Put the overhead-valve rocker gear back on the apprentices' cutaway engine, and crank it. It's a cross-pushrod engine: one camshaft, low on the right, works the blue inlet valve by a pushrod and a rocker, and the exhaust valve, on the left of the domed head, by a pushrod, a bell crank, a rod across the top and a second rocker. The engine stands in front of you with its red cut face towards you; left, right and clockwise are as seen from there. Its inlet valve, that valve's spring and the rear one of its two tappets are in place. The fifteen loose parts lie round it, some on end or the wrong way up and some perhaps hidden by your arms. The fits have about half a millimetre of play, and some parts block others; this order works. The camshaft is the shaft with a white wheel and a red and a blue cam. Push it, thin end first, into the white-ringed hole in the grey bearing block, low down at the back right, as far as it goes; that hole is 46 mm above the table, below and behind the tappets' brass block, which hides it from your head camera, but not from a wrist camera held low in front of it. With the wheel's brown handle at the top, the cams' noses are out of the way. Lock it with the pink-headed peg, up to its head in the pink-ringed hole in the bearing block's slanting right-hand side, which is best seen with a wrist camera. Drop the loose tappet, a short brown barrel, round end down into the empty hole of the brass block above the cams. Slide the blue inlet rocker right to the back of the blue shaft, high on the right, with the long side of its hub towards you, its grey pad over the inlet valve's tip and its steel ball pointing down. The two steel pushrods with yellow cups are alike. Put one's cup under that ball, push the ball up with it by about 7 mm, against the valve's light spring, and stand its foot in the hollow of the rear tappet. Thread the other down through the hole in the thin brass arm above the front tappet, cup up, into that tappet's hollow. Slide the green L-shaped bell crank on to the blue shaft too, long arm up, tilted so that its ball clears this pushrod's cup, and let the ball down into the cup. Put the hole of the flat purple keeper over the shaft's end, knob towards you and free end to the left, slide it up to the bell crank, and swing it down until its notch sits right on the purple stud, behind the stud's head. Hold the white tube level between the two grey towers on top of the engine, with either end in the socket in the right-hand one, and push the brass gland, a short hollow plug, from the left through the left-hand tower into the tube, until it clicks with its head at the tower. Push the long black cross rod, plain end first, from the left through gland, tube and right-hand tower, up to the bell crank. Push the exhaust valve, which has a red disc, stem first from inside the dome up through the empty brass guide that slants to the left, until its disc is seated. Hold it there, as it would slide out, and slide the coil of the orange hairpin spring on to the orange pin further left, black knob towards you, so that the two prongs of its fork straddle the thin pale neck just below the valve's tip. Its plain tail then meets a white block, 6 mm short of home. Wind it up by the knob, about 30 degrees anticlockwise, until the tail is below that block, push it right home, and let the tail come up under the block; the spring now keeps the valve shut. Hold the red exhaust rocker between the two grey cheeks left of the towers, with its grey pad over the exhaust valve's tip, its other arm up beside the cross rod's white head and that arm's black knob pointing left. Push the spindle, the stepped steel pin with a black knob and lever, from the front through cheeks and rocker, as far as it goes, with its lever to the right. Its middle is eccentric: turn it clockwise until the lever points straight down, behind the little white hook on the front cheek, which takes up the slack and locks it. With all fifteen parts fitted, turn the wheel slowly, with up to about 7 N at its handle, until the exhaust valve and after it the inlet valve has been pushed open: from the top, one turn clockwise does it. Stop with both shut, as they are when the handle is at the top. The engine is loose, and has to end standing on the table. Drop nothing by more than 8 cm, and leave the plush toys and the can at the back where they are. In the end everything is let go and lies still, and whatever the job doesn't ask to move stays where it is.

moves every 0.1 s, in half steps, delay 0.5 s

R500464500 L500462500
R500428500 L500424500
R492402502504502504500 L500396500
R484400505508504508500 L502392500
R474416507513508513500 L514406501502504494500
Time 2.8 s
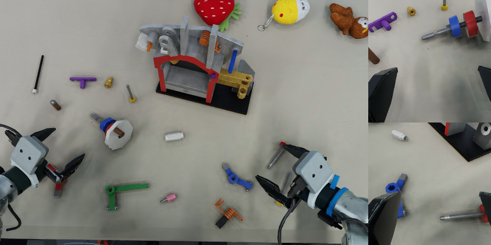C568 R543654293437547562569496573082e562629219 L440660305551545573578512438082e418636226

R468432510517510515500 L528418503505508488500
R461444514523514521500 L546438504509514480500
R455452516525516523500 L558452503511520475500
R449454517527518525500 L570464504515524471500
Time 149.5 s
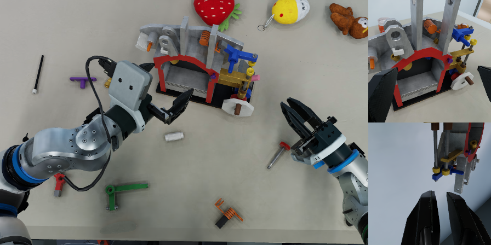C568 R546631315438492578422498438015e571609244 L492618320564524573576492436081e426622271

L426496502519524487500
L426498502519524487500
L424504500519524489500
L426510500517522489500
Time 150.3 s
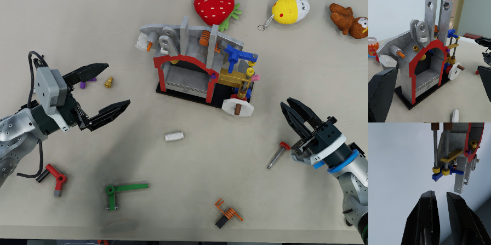C568 R546631315438492578422498438015e571609244 L471619318586502551551493414081e413623253

L466506500506510496500
L472506499504508498500
L476508499504506498500
L480508497502504498500
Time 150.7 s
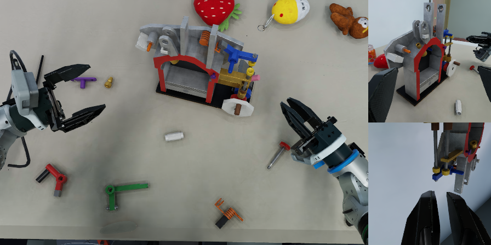C568 R546631315438492578422498438015e571609244 L462621317591494541541496409081e414625253

L480506497502504498500
L480506497502506498500
L484504499504504498500
L490504499
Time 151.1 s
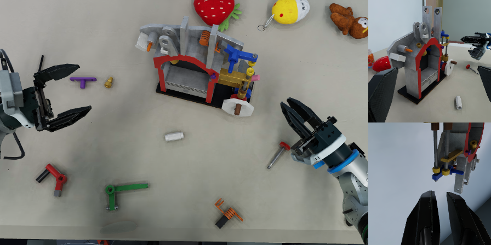C568 R546631315438492578422498438015e571609244 L457621317593490536536498407081e415626255

L496504498
hold
hold
hold
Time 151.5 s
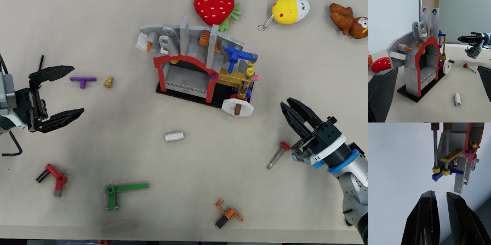C568 R546631315438492578422498438015e571609244 L454622317594488533533499406081e416627256

hold
R476508497495492486510
R454516496489486471510
R436522495484480461513
R432528493482480459508
R431532491482480459511
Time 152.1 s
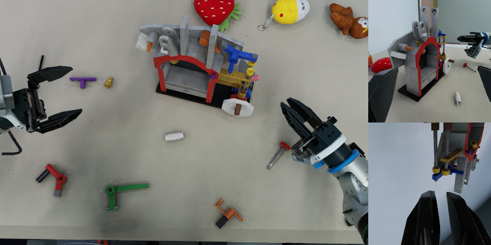C568 R546631315438492578422498438015e571609244 L454623317594488532532500405081e416627256

R433532491482480459508
R433532491482482459512
R435532491482482459508
R437528487482482459508
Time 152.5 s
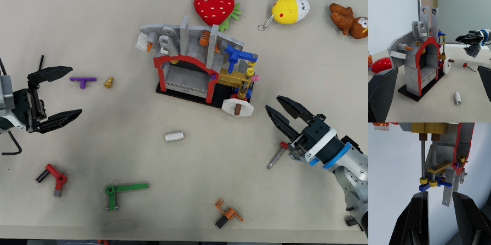C568 R537633315431510572429509430030e571605245 L454623317594488532532500405081e416627256

R437526487484482459500
R435526481484480461500
R437528479484482461500
R439532473482482459500
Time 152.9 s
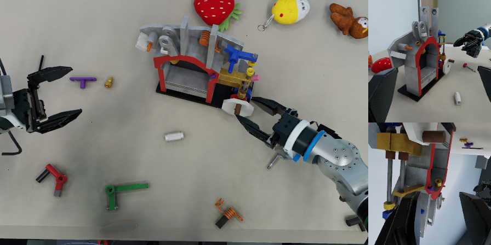C568 R525637314429534561441517421045e571601248 L454623317594488532532500405081e416627256

R438536467480482457500
R450526470484486465500
R465520474487490471500
R471516477489492477500
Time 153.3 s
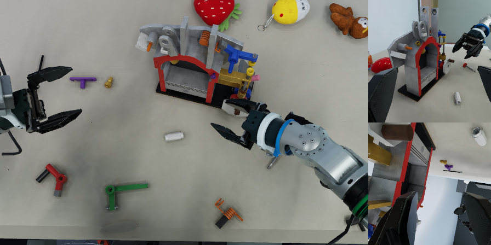C568 R514640312432554550455523414049e569599254 L454623317594488532532500405081e416627256

R467512480491490478500
R456516470489488473500e447472553
R446518461488486465500e425468564
R462516468489490473500
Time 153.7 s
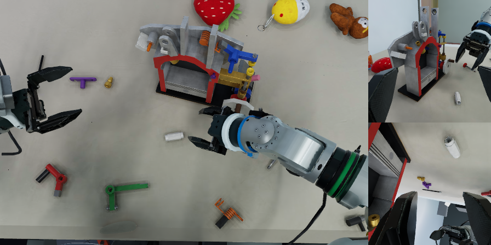C568 R504644308441571538468522408049e564597263 L454623317594488532532500405081e416627256

R470522465487492471500
R460516466488490469500
R460512468491490474500
R469512472491494472500
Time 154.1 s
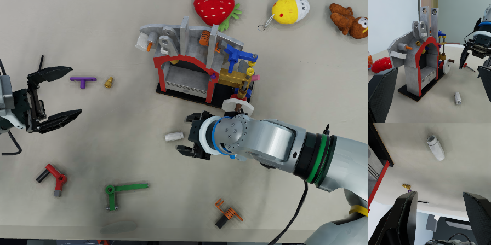C568 R494647302451583528482521404049e555595272 L454623317594488532532500405081e416627256

R458514464491490470500
R460510468491490474500
R469510476491494474500
R469510476491494474500
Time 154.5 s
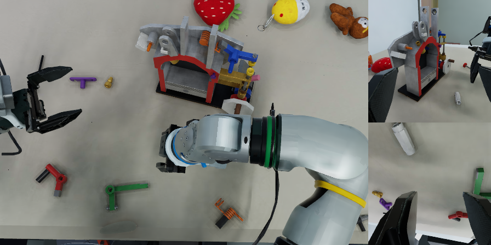C568 R487650295464591517493516402049e541591280 L454623317594488532532500405081e416627256

R462510470491490474500
R481504485495498484500
R483502489497498488500
R483504487495496488500
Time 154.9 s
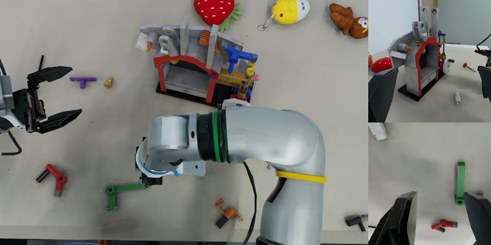C568 R481652290478597511501511401049e527590283 L454623317594488532532500405081e416627256

R481504487497496486500
R486504495499498488500
R490502497500498490500
R490502497500498492500
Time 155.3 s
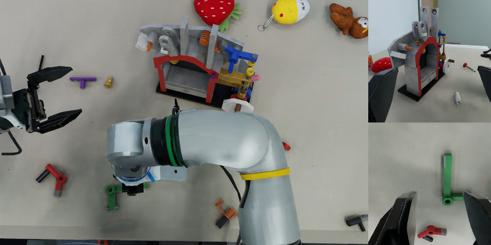C568 R475654285488599505507506400049e515589282 L454623317594488532532500405081e416627256

R490502499500498492500
R490502499500496490500
R492500500502498492500e473488483
R496500504
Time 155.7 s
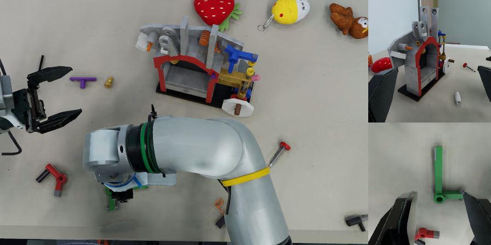C568 R471655281494600502511502401049e509589280 L454623317594488532532500405081e416627256

R500500504
hold
hold
hold
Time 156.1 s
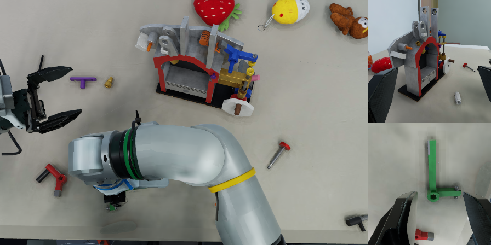C568 R470655280498600500513500401049e505589279 L454623317594488532532500405081e416627256

R502500504
hold
hold
hold
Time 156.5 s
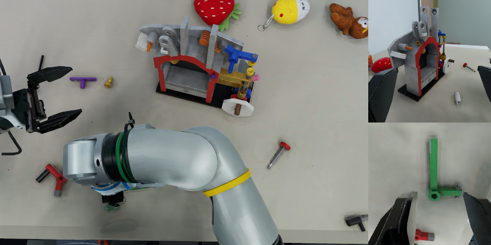C568 R469655280499600501513501401049e503588277 L454623317594488532532500405081e416627256

hold
hold
R500522502500500500478
R500538504500500500478
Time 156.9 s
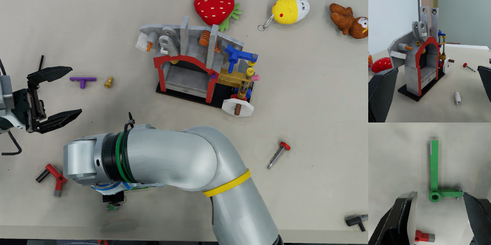C568 R470655280499600501513501401049e503588277 L454623317594488532532500405081e416627256

R500540506500500500488
R500534510
R500530508
R500526506
R500520506
